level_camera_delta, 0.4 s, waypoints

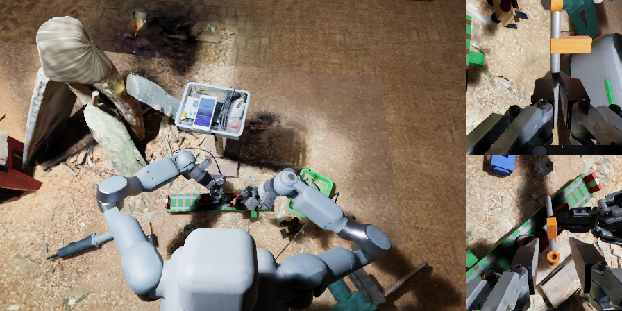R 32 1217 304, -58 81 0, -70 -50 52, 31. L -18 1279 306, 68 51 -53, -8 -67 -74, 7. Camera 1568, 0 92 40, 100 0 0

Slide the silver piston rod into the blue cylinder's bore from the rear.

R470539498497500499499 L500500500500500500493
